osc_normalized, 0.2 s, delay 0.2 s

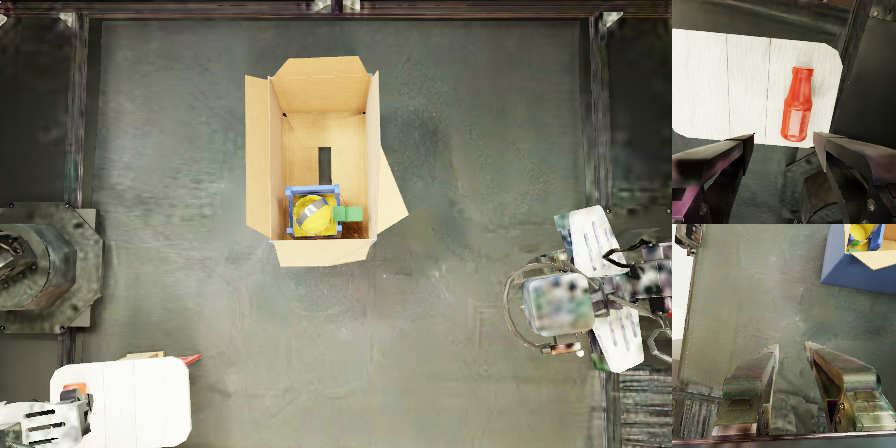R -29 -212 264, -10 45 -89, 97 23 1, 25. L -177 341 168, -3 -3 -100, -18 98 -2, 49. Camera -11 -10 848, 10 1 -99, 1 -100 -1

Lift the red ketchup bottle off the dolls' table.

[-0.019, -0.036, -0.002, 0.001, 0.007, -0.027, 0.00, -0.014, 0.009, -0.006, 0.009, -0.002, -0.027, -0.92]
